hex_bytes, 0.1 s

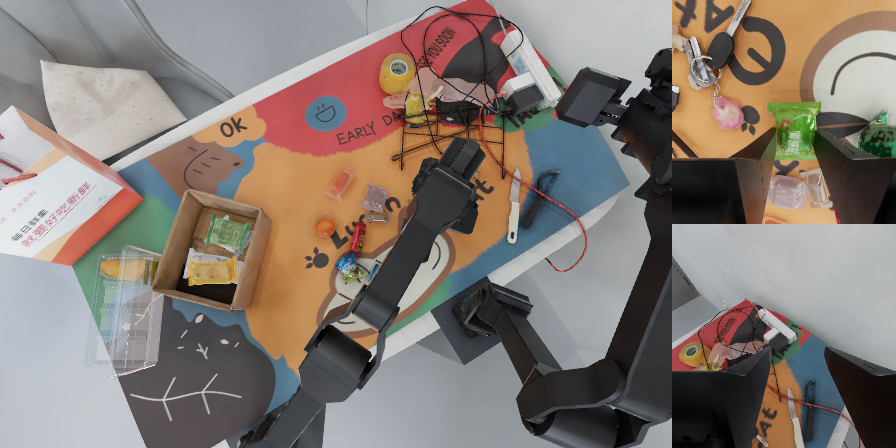R 395 444 275, 29 61 74, 93 0 -37, 49. L 172 712 182, 12 98 14, -31 17 -94, 30. Camera 751, 0 98 22, 100 0 0

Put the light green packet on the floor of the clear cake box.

8008008008008008006CC7FE8017C8800800800AF7
